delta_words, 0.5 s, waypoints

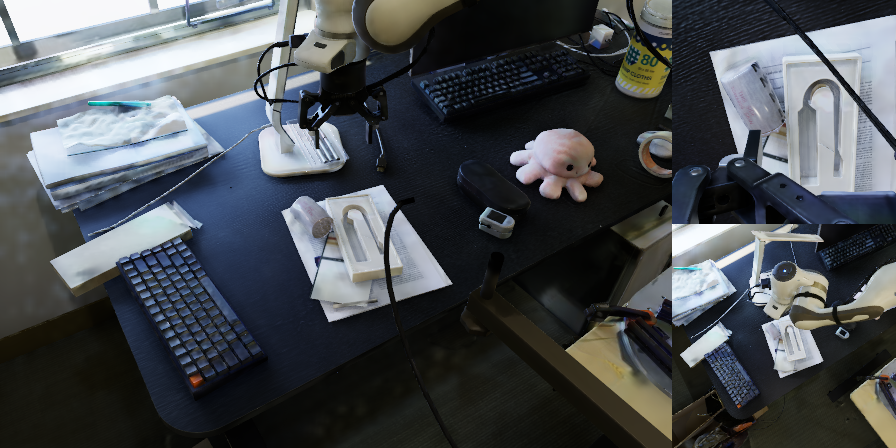R 12 626 847, 0 100 -8, 98 1 18, 88. Camera 791, 0 70 72, 100 0 0

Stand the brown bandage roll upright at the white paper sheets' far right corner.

R left 31 down 17 away 5 tipnear 2 ccw 20 tipright 1
